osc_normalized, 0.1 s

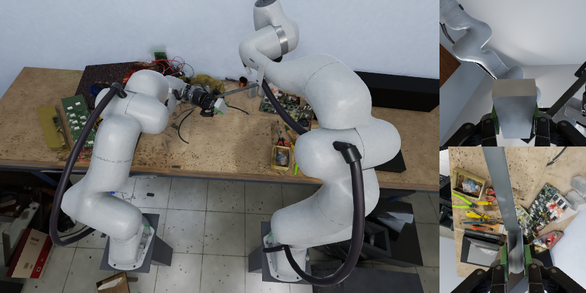R 573 -233 381, 6 -28 -96, 95 32 -4, 23. L 472 -26 298, -58 -74 34, 80 -44 40, 42. Camera -175 -32 1109, 49 1 -87, 6 -100 2

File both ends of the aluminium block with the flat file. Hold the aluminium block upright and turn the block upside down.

[0.000, 0.000, 0.000, 0.000, 0.000, 0.000, 1.00, 0.000, 0.000, 0.000, 0.133, 0.172, -0.076, 0.95]
